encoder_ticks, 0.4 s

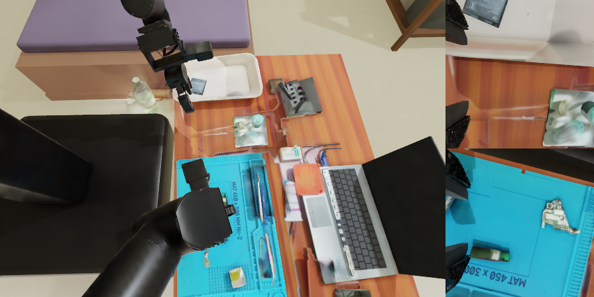R joints -39 -30 92 -79 10 33 40, 301 -134 49, -4 11 -99, 96 29 0, 59. L joints -2 51 -51 -93 88 21 33, 240 251 65, 23 -10 -97, 13 -98 14, 74. Camera 335 -202 714, 1 39 -92, 100 -3 0
1601,1703,3096,1148,2160,2428,2506,59,2025,2631,1467,987,3053,2282,2425,74

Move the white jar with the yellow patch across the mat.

1578,1642,3083,1176,2147,2353,2515,55,2013,2517,1511,1013,3159,2293,2561,69
